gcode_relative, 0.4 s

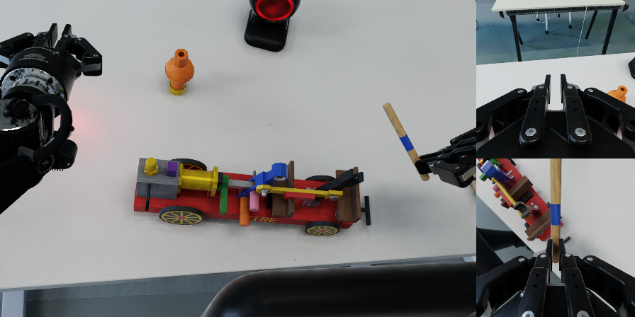R 299 -221 204, 19 46 -87, 67 -70 -23, 10. L 484 295 242, 88 -9 -47, -10 -100 0, 15. Camera 3 197 883, 41 -18 -89, -9 -98 16

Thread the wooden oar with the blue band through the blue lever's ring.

T1 G91 G1 X-35.0 Y55.9 Z20.6 A14.3 B10.9 C-10.4 S0.0
T2 G91 G1 X0.0 Y0.0 Z0.0 A0.0 B0.0 C0.0 S15.3
